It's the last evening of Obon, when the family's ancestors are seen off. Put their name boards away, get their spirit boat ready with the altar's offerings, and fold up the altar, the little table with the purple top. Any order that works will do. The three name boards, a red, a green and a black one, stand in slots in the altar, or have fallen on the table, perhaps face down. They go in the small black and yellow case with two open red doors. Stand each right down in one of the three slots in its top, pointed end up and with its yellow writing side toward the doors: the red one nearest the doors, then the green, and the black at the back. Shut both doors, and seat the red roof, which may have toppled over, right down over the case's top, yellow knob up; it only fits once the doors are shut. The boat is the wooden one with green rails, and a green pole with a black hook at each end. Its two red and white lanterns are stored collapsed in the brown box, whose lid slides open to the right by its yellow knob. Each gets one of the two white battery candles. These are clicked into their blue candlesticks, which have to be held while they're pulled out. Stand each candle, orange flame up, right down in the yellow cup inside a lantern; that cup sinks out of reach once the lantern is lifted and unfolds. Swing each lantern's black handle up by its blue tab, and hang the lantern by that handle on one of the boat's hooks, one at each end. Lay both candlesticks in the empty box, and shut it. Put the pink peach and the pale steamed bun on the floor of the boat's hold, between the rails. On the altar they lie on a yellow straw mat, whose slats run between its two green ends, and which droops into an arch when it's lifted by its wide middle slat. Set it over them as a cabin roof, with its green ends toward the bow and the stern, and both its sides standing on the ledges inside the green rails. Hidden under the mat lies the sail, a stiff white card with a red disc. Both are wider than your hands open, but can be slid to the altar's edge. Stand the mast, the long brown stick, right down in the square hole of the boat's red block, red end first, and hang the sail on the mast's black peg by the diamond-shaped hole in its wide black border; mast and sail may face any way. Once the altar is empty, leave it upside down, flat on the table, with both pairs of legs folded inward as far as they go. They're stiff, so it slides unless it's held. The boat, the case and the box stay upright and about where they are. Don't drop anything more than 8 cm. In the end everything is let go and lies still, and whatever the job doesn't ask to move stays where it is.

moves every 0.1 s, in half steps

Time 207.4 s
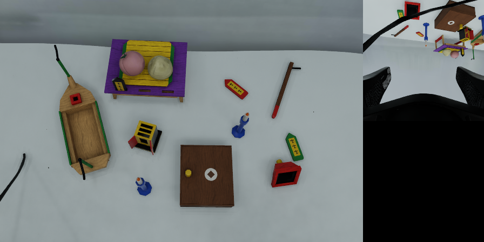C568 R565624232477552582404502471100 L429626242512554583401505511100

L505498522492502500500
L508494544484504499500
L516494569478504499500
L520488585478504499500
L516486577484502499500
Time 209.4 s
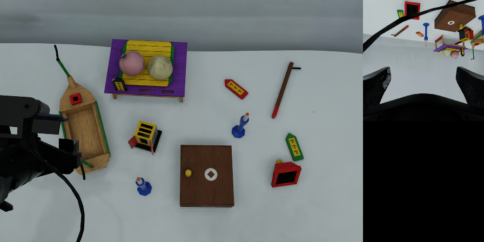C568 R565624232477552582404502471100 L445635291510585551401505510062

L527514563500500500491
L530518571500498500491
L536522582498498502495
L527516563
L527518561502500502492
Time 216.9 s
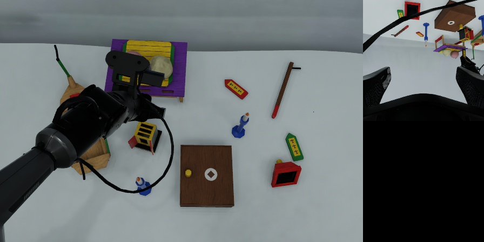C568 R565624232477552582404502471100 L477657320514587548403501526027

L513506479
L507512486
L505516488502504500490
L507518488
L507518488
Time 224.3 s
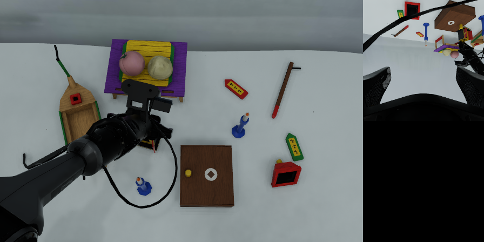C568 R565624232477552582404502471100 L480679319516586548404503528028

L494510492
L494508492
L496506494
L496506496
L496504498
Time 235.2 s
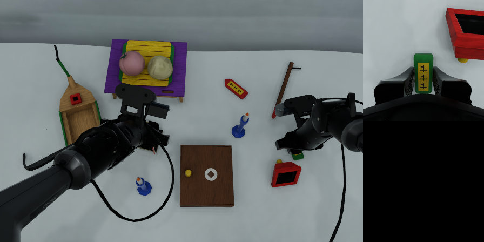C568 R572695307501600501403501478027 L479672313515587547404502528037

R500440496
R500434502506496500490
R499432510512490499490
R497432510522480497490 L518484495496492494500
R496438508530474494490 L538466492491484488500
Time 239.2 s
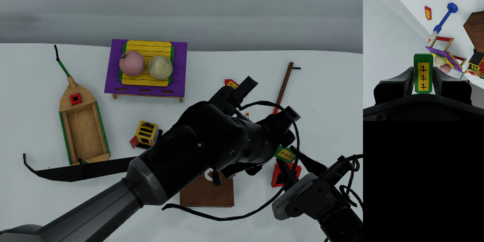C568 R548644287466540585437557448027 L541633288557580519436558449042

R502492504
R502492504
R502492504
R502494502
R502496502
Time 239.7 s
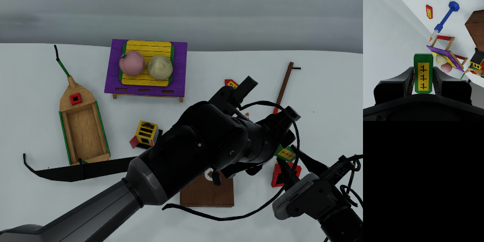C568 R549644287466539586436557449027 L541633288557580519436558449042

hold
hold
hold
L506512504500498502500
L510522505
L512528505502498504500
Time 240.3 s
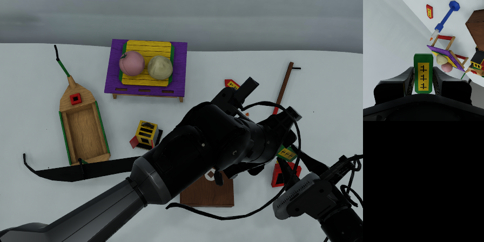C568 R549644287466538586436557449027 L542635288557580519437557448042

L510526507
L510520507
L508516508
L508514506
L508514506
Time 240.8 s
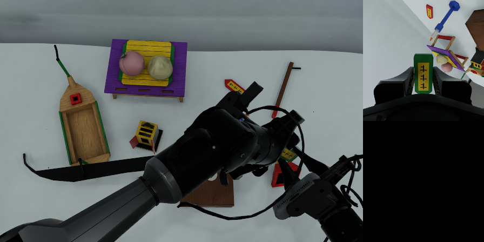C568 R549644287466538586436557449027 L544639289557580519436557448042

L506512506
L502508504
L500504502502500500500
L500500502500498500460
L500500500500500500460
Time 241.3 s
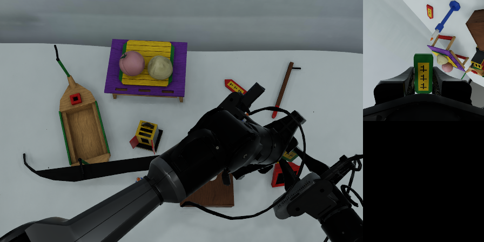C568 R549643287466538586435557449027 L545640289557580519437557448028

L498502500500500500472
L498500500500500500474
L498500500500500500474
L498500500500500500474
R500500500500500500516
R500500500500500500516
R500500500500500500514
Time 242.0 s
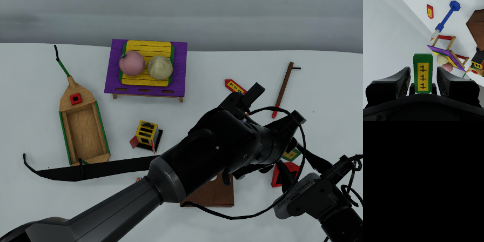C568 R549643287466538586435557449041 L546640289557580519437558448027

hold
hold
hold
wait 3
R509494486
R518488469
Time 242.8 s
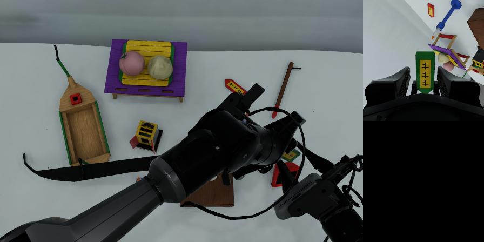C568 R549642287466537586435557450042 L545640289557580519437557448027

R524486455
R525494447494502496500
R516504461494502496500 L475506511504506508490
R509510478494502496500 L451512524511512515490
R505514490494500496500 L428518532513518523490
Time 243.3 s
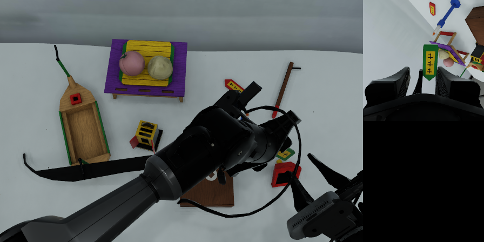C568 R552638280466536587435558451042 L542642291555581519433556452027

R506514494494500496500 L414520534515522529490
R504514494494500498500 L425518526513522525490
R504512496 L425518524513524525490
R506512496 L421518526513524527490
R506510496 L429516522511522525490
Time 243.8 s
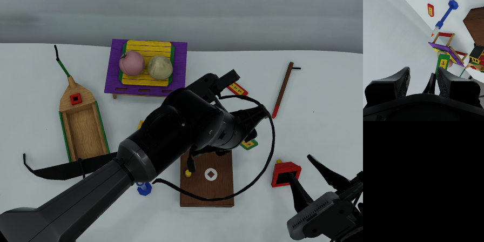C568 R552639280466537587435557450042 L529644297546587519420550466027

R504508498 L425516522511524525490
R502504498 L419516524511524527490
L427514522511522525490
L423514524511524525490
L417516526511526525490
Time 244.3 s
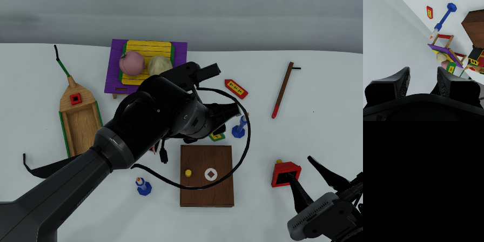C568 R552640280467538586435557449042 L513647302535592520409538484027

L427514520509524524490
L423514522509524526490
L417516524509526528490
L427514520507524526490
L423516520507524526490
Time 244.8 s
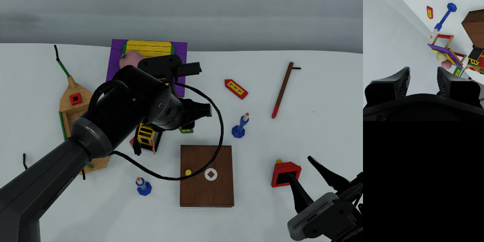C568 R552640280467538586435557449042 L499650308525595521403525503027

L417516524509526528490
L427514520509522524490
L431518521509522524490
L437520521509520522490
L445520523509520522490
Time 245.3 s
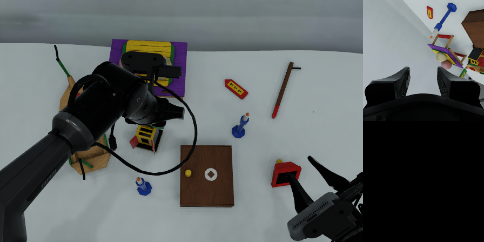C568 R552640280467538586435557449042 L485654312515596522402511518027

L457516520509516518490
L471518515507510512490
L481522511504506508490
L486524509504504506490
L490524506502502504490
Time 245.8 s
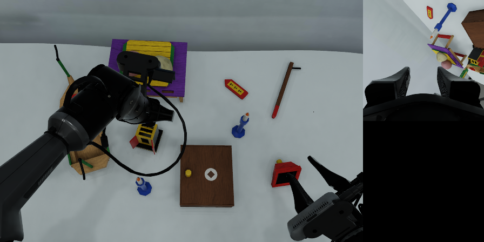C568 R552640280467538586435557449042 L480657314511596525403505525027

L490524506502502504490
L490524506
L490528506500502506490
L490526504500502506490
L492522502500502506490
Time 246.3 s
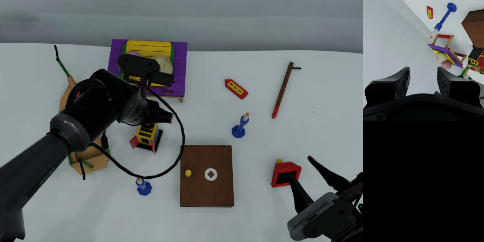C568 R552640280467538586435557449042 L480660314511596526403504526027

L494516502
L494512504
L496512502
L496512502
L496510502
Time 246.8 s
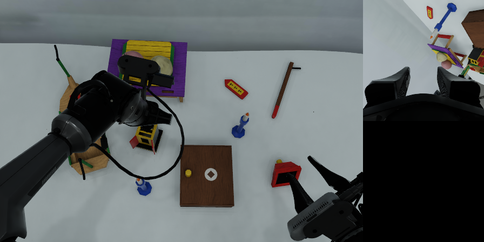C568 R552640280467538586435557449042 L479661314510596526404502527027

L498506502
hold
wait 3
L500508500498498500490
L500516498496496500490
L500518498
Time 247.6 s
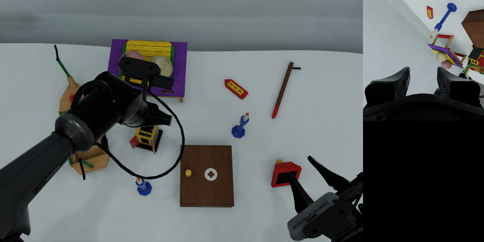C568 R552640279467538586435557449042 L479663314508596525404502526027

L500512498
L502512500
L502516498
L500520498
L500520498
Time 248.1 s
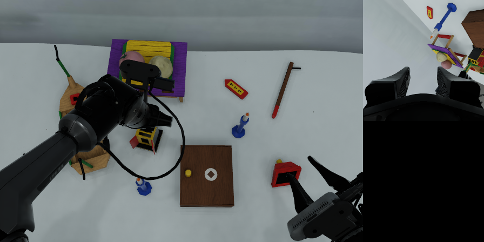C568 R552640279467538586435557449042 L479665314509596525403502525027

L500514498
L500508498500502500490
L498504498
hold
hold
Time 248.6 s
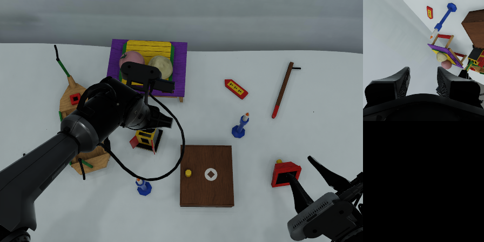C568 R552640279467538586435557449042 L479667314509596525403502526027

hold
hold
hold
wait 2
L500504500500498500490
L500510500500496500490
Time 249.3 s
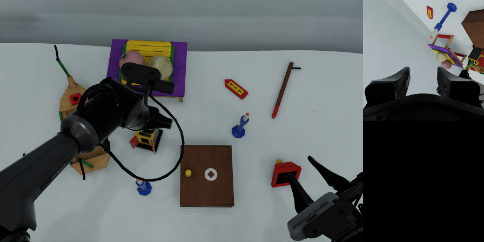C568 R552640279467538586435557449042 L479667314509597525404502526027

L500512500
L500518500
L500520500
L500520500
L500520500
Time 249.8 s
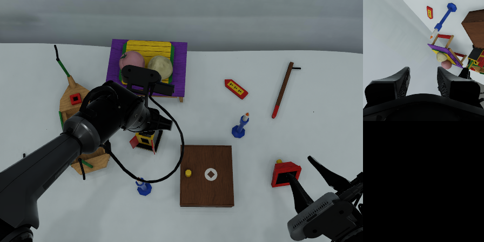C568 R552640279467538586435557449042 L479670314509596525403502525027

L500520500
L500518500
L498520500
L498520500
L498518500
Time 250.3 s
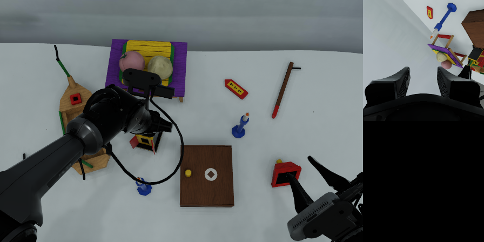C568 R552640279467538586435557449042 L479673314509596525403502525027

L500520500
L500520500
L500518500
L500520500
L500520500
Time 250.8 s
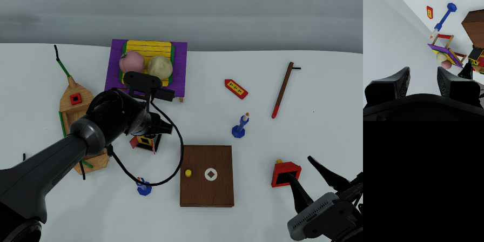C568 R552640279467538586435557449042 L479676314509596525403502525027

L500518500
L500520500
L500520500
L498520500
L498514500
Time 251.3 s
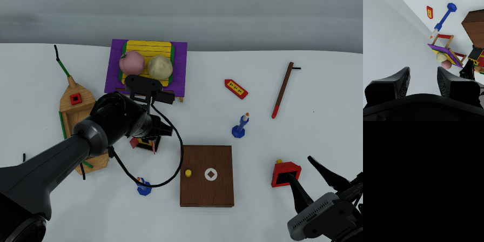C568 R552640279467538586435557449042 L479679314508596525403502525027

L500508500
L500504500
hold
L498504500
hold
L500502500500500500514
L500502500500500500512
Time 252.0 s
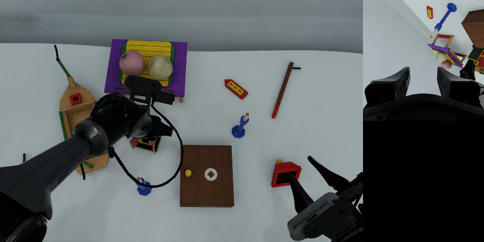C568 R552640279467538586435557449042 L479680314508596525403502525033

L500502500500500500509
hold
hold
hold
R495508528496500504500 L501484490498502500500
R491514555490500508500 L503468480496502502500
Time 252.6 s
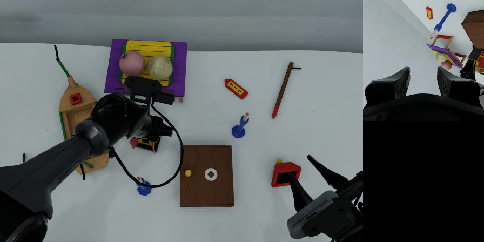C568 R552641281467540585434555449042 L479680314508597525403502525037

R486516579489498513500 L501456476
R484518587489496515500 L501448476
R484518585489496517500 L503448480
R486522583489494519500 L501464488
R486526585489494519500 L500476494500500498500
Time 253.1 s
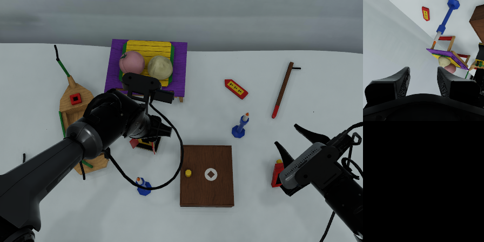C568 R550645298461545581430543443042 L478673312507597524403501525037

R488526583491492518500 L500484500
R488528581491492518500 L502484500
R490530581493492520500 L502486500
R490530579493492520500 L502486500
R490532579493490520500 L504486500
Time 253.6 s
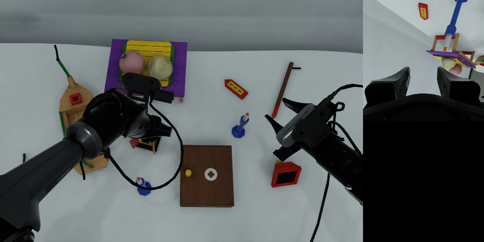C568 R549652315453545576428530437042 L478673312507597524403501525037

R492536579491490522500 L504486500
R492538575493490520500 L504488500
R493550562491490518500 L502490500
R495562554489490515500 L500494500
R498566546487490513500 L502496500
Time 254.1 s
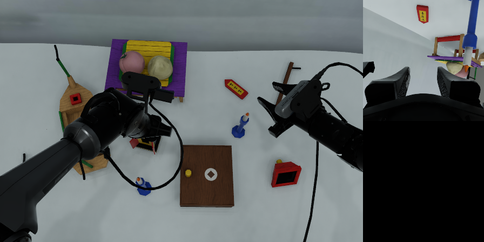C568 R548661328444544570429518432042 L479672311508597524403502526037

R498572542486492509505
R498576538486494509505
R498576534488494507500
R498576532488496507500
R497568528490496506500
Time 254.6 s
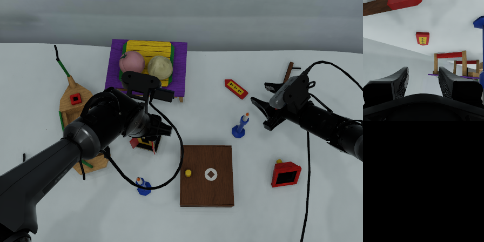C568 R548677336439548564431508428046 L479671312508597524403502525037

R495560524492498504500
R495548518492498504500
R495532512
R491524512
R487518513
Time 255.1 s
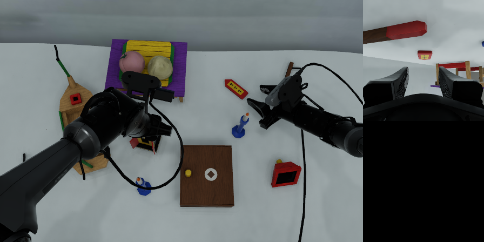C568 R548687339438550561431502428046 L479671312508597524403502525037

R485518513
R485516513
R483516511
R485516513498500500500
R487516513
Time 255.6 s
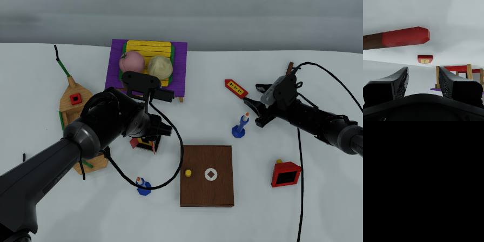C568 R546690341437549561431502427046 L479671312508597524403502525037

R489514511
R490512504
R492510502
R494506502
R496504502
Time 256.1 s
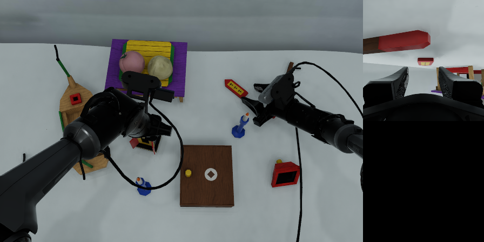C568 R545691342438550560431501428046 L479671312508597524403502525037

R496504502
R496504502
R496504502
R496504500
R498502500
hold
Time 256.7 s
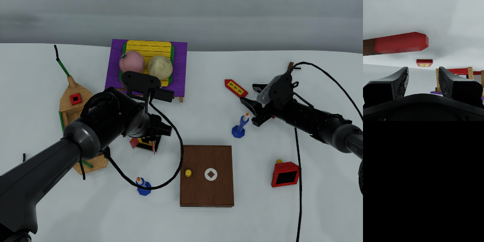C568 R545691342438550560431502427046 L479671312508597524403502525037

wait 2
R494506508
R487510513
R483512515
R488510509
R490506508
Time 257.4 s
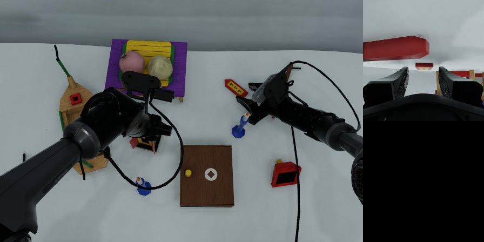C568 R542693344438550560432502427046 L479671312508597524403502525037

R493506510
R491506512
R489508511
R489508511
R492506506
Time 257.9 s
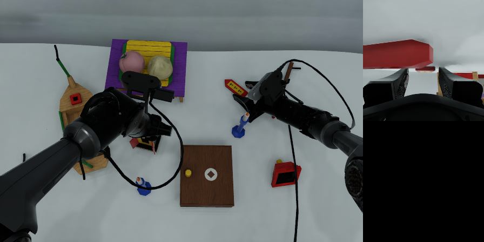C568 R541695346438550560431502427046 L479671312508597524403502525037

R496502504
hold
R500500500498500502460
R498500500498498502460
R498500498500498500468
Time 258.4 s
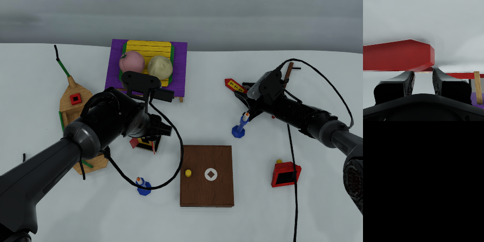C568 R540695347438550560431501428027 L479671312508597524403502525037

R500500498500498500474
R500500498500498500474
R500500498500498500474
hold
hold
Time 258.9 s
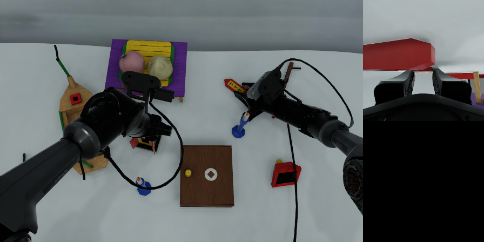C568 R540695347437550560431501427027 L479671312508597524403502525037

hold
hold
R500474498 L470494496496490496500
R498448496 L441490491490482493500
R500444498 L439492489488482493500
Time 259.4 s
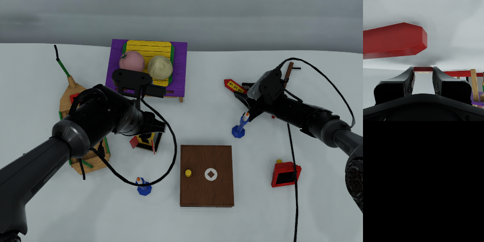C568 R540692346437550559432500427027 L474669312509597524402505520037

R503428514506504500490 L437496477484480491500
R503420524510506499490 L440496469479478487500
R505430524508508500490 L450496466481480487500
R493428524512506499490 L465492472485480483500
R479422527516506497490 L475488477487480481500
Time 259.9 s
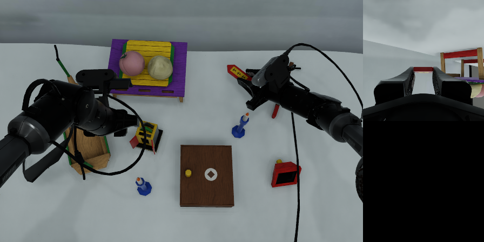C568 R540680349438547563430504428027 L463666309516597517401515504037

R469418528518504497490 L483488479489480479500
R453418516520498497490 L489486483489480477500
R442424505522492495490 L493486482489480477500
R438434495522490495490 L497484484489482477500
R435442481524488493490 L501484486489482477500
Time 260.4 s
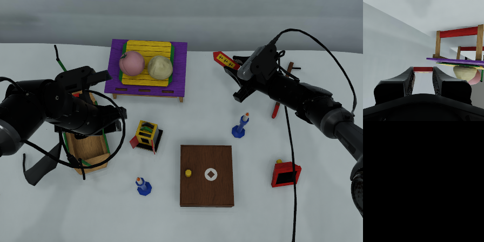C568 R530668351436541565434513426027 L461662308528595515405529490037

R434448471524484493490 L503484488489482475500
R436452465522482493490 L505484488489480475500
R434452459524480495490 L505484488489480475505
R433452451526480497490 L507482488489480475505
R435454451526480499490 L507484490489482477500
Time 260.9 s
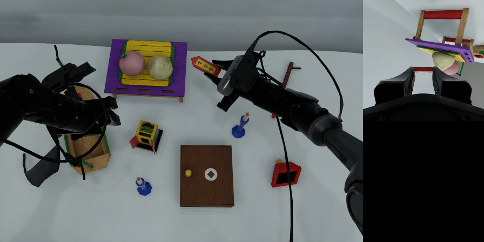C568 R516661342428535560447529420027 L462656308542589516415545473041

R437456447526480499490 L510484492489482475500
R439456445526480499490 L510482492487482475500
R443456447526482499490 L510484492487482475500
R443456445528482499490 L510482492487482475500
R443456441528484501490 L510480494487480475500
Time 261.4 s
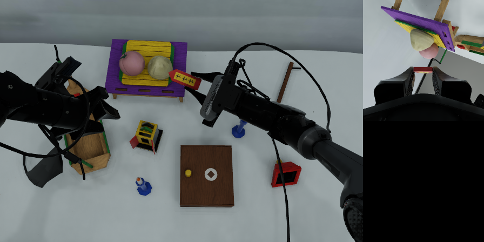C568 R504656331421528554460544419027 L463651308554582518428556460042

R445458443528484501490 L510482494487480475500
R445456441528484501490 L512482495485480473500
R447456439528484501490 L512480495485480473500
R451456438528486501490 L512480497485482473500
R453458438528486503490 L514478499485480471500
